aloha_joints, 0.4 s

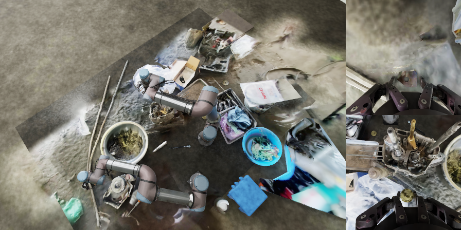R joints -63 -108 -76 -88 91 25, 588 -426 290, -3 1 -100, 54 84 0, 42. L joints 128 -19 27 -102 -86 -43, 904 387 9, 7 8 -99, -72 70 0, 76. Camera 227 220 1683, 8 -33 -94, -97 -23 0
[2.229, -0.331, 0.469, -1.776, -1.497, -0.755, 0.87, -1.093, -1.889, -1.320, -1.540, 1.587, 0.431, 0.48]

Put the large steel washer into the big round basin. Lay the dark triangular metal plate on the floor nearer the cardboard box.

[2.229, -0.331, 0.469, -1.776, -1.497, -0.755, 0.87, -0.859, -2.005, -1.256, -1.475, 1.587, 0.665, 0.37]
